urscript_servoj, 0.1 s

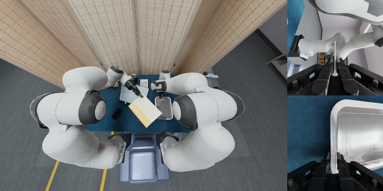R joints 7 26 1 -125 1 134 52, 475 -186 33, -30 -1 -95, -95 1 30, 13. L joints -4 24 1 -114 -55 62 12, 370 15 309, -73 -68 0, 0 1 100, 5. Camera 140 -15 884, 38 2 -93, 2 -100 -1
servoj([0.1150, 0.4579, 0.0119, -2.1781, 0.0215, 2.3306, 0.9018]) # right
rq_move(216) # right
servoj([-0.0708, 0.4123, 0.0217, -1.9852, -0.9575, 1.0741, 0.2084]) # left
rq_move(240) # left

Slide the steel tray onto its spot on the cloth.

servoj([0.0551, 0.3981, -0.0043, -2.2284, 0.1553, 2.2407, 0.9717]) # right
rq_move(255) # right
rq_move(255) # left
